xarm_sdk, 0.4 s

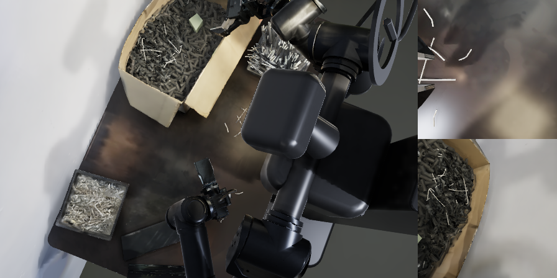R 355 -325 266, 79 23 -58, 26 -97 -2, 107. L 131 167 50, -3 -6 -100, -74 -67 7, 30. Camera 151 194 1356, 6 -15 -99, -93 -38 0
right.set_servo_cartesian([354.8, -325.4, 266.0, -177.8, -54.8, 13.4])
right.set_gripper_position(850)
left.set_servo_cartesian([130.6, 166.6, 49.9, 176.2, -1.4, -48.1])
left.set_gripper_position(242)

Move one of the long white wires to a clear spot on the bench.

left.set_servo_cartesian([122.3, 160.5, 43.6, 178.6, -0.4, -48.4])
